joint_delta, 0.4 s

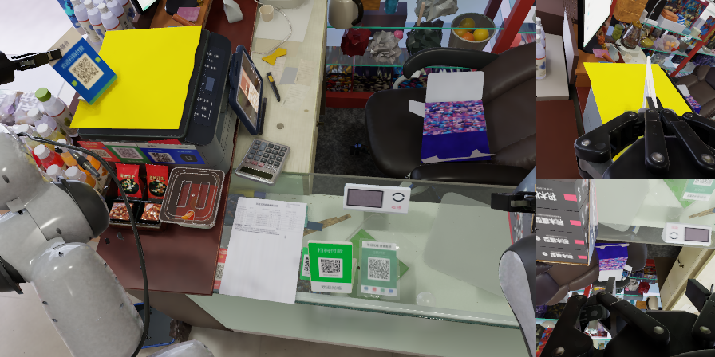R joints -4 -63 -6 -161 -3 127 -8, 349 -361 385, 49 -2 -87, 2 100 -2, 89. L joints 27 42 26 -60 -83 96 -109, 733 664 410, 71 -56 -42, -42 -82 39, 3. Camera 4 8 1104, 47 12 -87, 6 -99 -11

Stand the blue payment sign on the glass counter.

L510502502538506478460497
